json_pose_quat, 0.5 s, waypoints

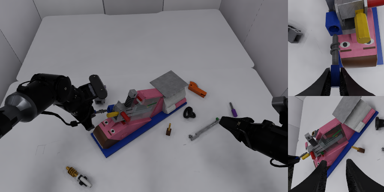R 249 -192 266, 75 46 -47, -3 -70 -72, 24. L 380 176 164, 31 -16 -94, -88 -41 -23, 10. Camera 7 37 688, 63 -5 -77, -8 -100 0
{"right": {"position": [0.249, -0.192, 0.266], "rotation": [0.349, -0.840, 0.174, -0.377], "gripper": 0.024}, "left": {"position": [0.380, 0.176, 0.164], "rotation": [0.020, -0.821, 0.542, -0.177], "gripper": 0.010}}

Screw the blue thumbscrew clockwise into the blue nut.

{"right": {"position": [0.250, -0.193, 0.265], "rotation": [0.350, -0.841, 0.171, -0.377], "gripper": 0.025}, "left": {"position": [0.385, 0.171, 0.161], "rotation": [0.022, -0.822, 0.540, -0.179], "gripper": 0.000}}
